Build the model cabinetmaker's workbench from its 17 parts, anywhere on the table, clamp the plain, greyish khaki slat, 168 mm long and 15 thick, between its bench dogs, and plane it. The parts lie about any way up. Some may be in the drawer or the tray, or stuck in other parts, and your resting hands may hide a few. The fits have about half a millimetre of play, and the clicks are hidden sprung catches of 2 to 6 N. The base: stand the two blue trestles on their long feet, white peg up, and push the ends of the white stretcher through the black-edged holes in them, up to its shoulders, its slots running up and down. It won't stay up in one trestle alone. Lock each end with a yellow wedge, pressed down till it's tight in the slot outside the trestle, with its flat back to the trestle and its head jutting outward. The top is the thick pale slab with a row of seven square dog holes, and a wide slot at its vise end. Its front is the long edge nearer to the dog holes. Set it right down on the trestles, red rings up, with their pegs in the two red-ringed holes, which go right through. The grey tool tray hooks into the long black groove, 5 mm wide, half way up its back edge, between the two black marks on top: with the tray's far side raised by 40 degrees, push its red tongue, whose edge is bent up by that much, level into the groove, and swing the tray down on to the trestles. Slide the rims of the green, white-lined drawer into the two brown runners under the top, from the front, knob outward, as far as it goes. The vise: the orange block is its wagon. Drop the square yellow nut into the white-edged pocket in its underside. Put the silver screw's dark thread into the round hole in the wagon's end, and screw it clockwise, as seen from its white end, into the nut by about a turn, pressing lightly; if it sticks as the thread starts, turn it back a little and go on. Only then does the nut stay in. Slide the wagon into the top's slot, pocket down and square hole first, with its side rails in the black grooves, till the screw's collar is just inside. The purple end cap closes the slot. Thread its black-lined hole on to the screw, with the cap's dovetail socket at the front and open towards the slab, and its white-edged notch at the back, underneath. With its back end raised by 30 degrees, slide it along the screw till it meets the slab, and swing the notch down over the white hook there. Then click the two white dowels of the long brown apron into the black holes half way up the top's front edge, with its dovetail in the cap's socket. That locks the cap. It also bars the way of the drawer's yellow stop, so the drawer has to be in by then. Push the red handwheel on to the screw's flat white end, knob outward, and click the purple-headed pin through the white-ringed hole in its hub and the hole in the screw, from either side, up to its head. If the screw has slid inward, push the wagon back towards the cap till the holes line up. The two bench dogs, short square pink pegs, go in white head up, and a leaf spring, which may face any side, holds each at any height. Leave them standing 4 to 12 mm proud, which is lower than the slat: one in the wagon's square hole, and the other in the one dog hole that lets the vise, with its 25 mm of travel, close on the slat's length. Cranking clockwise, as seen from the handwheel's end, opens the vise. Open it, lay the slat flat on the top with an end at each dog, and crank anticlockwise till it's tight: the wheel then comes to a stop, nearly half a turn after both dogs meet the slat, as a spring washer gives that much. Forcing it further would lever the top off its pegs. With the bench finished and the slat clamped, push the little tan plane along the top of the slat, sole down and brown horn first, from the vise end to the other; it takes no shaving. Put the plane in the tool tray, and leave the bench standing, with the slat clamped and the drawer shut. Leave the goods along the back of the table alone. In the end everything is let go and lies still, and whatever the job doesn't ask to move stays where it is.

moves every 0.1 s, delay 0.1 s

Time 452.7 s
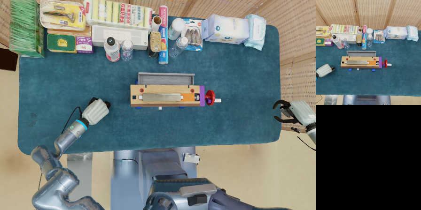C580 R666680251442581493489501599030e674590164 L470735258488597522587500549079e459640203

L500500500500500500460
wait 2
L500489500
L500479500
L499461503
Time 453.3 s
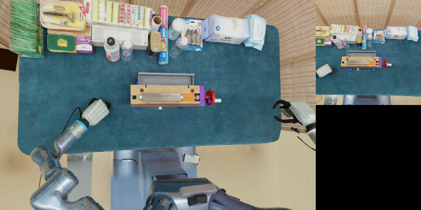C580 R666680251442581493489501599030e674590164 L470733258488597522587500550079e458636204

L499449502
L499441503501502500490
L500440502
L504440502501502500490
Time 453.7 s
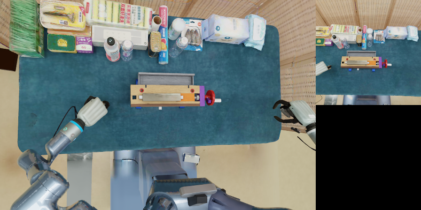C580 R666680251442581493489501599030e674590164 L470712258488597522587500549079e458616208

L508441502501503500490
L524449503500505500490
L537457505500507501490
L548469506500509501490
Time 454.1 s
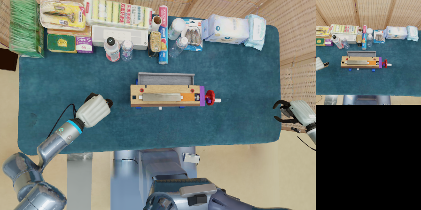C580 R666680251442581493489501599030e674590164 L479688259489597523590500543079e464594209

L552478506500509501490
L556486505500509500490
L557490507501508500490
L558494508501508500490
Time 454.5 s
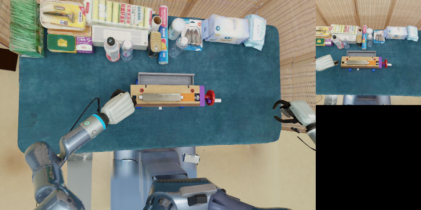C580 R666680251442581493489501599030e674590164 L499681262491597524595500533079e474585211

L559496507500509500490
L559499507500509501490
L559500507500508500490
L559500506500508500490
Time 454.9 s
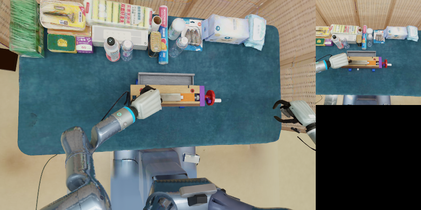C580 R666680251442581493489501599030e674590164 L526680265494597526598501519079e486582215

L559500506500508500490
L560500507500509500490
L560501507500509500490
L551507505500507500490
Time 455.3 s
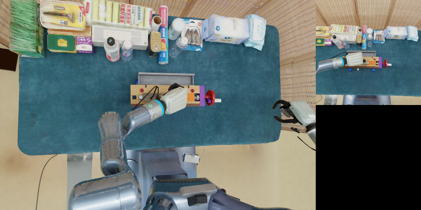C580 R666680251442581493489501599030e674590164 L547680268497597526600501509079e497583218

L543513503500506500490
L522521502500503501490
L508523500
L499515500
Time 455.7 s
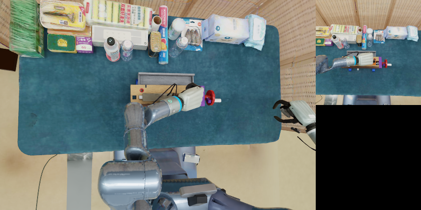C580 R666680251442581493489501599030e674590164 L561686270498596526600501501079e506589222

L501504500
L502499501
hold
hold
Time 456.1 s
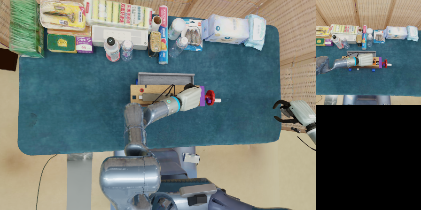C580 R666680251442581493489501599030e674590164 L561689270498597526600502502079e506592223

L501504500497501499490
L500508500494502498490
L498507499496502499490
L498503498
L500501499
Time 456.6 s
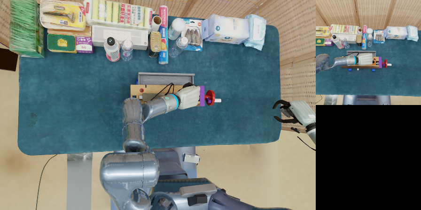C580 R666680251442581493489501599030e674590164 L561691270500598521600500500079e506594224

hold
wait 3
L500501499
L500503500501501500490
L500502500
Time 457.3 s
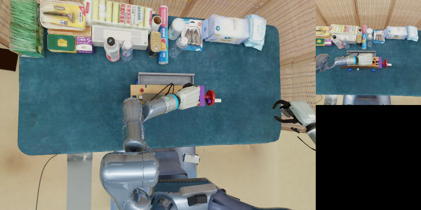C580 R666680251442581493489501599030e674590164 L561691270500598521600500500079e505595224

hold
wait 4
L492501500
L484501500
L479502500
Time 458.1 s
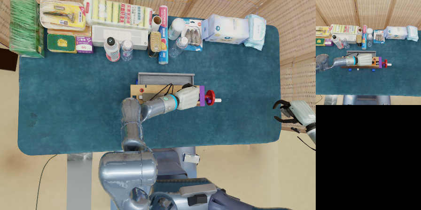C580 R666680251442581493489501599030e674590164 L558691270501598522600499499079e504595225

L479502500
L479501500
L478501500
L478501500
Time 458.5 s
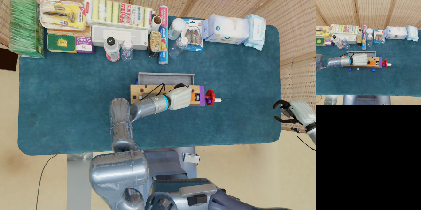C580 R666680251442581493489501599030e674590164 L550691269501598522600499499079e500596225

L479501500
L479501500
L479501500
L479501500
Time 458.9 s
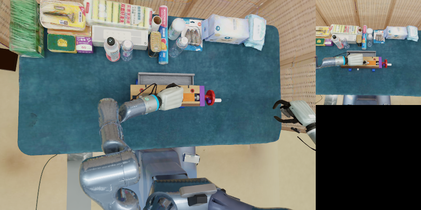C580 R666680251442581493489501599030e674590164 L544691269501598522600499499079e496596224

L479502500
L479501500
L478501500
L478502500
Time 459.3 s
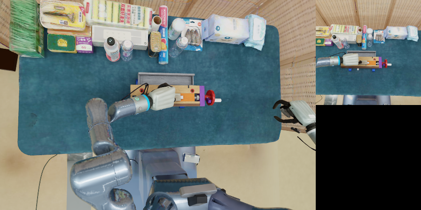C580 R666680251442581493489501599030e674590164 L536691269501598522600499499079e492597224

L479502499
L480502499
L483502499
L486501499
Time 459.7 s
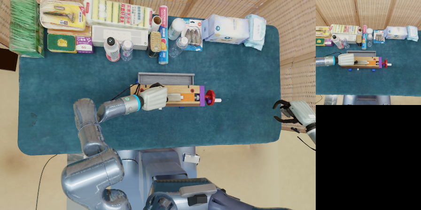C580 R666680251442581493489501599030e674590164 L528691269501598522600499499079e488598224

L490501499
L492501500
L492501500
L491502500
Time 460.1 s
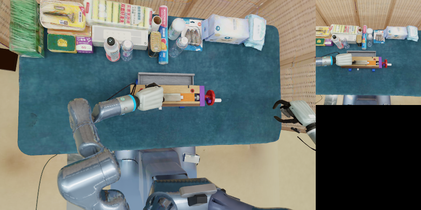C580 R666680251442581493489501599030e674590164 L525691269501598522600499499079e487599223

L491502500
L491502499
L492501499
L495501499
